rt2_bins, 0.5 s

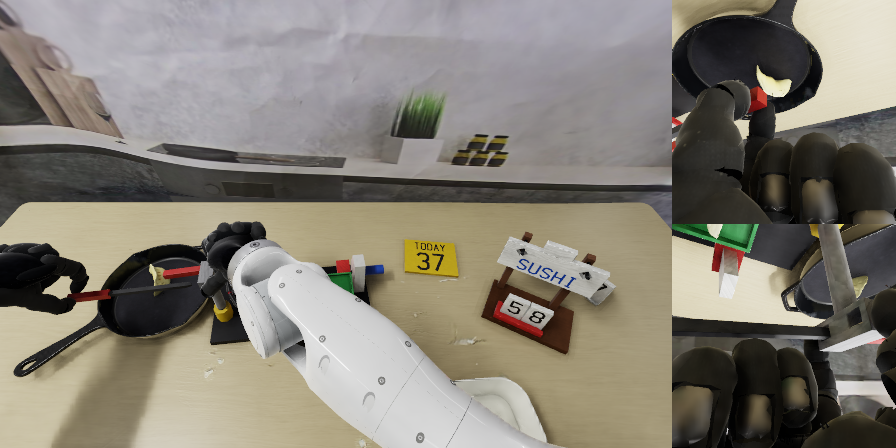R 514 191 135, -9 57 -82, -99 -11 3, 39, tips -46 -136 188, -29 -186 189, -26 -129 97, -21 -133 86, 2 -125 79. L 471 391 141, 6 -42 -91, 99 15 0, 8, tips -26 139 198, -10 151 188, -20 121 110, -9 124 99, -1 121 84. Camera 163 -12 615, 70 1 -72, 0 -100 -1

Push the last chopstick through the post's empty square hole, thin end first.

0 128 128 128 128 128 128 255 128 128 128 128 128 128 128 128 128 128 128 128 128 128 128 129 118 130 128 128 128 255 128 128 128 128 128 128 128 128 128 128 128 128 128 128 128
